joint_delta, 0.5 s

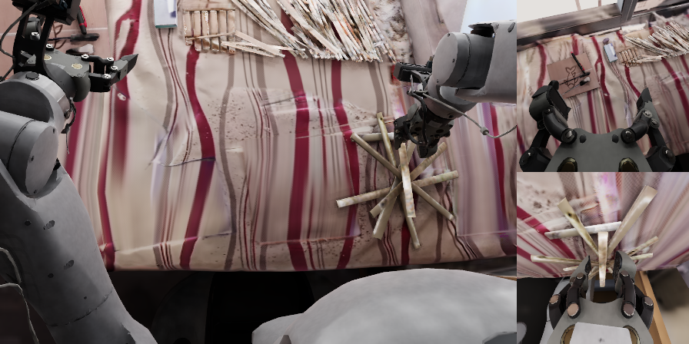R joints 24 -85 -79 -82 87 17 38, 353 -211 50, -27 -2 -96, -8 -100 4, 41. L joints 84 -85 -117 -117 62 -34 -70, 451 348 217, 77 -21 -60, -25 -97 1, 121. Camera 152 204 852, 18 -15 -97, -2 -99 15

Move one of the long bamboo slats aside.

R471498499521499504496499
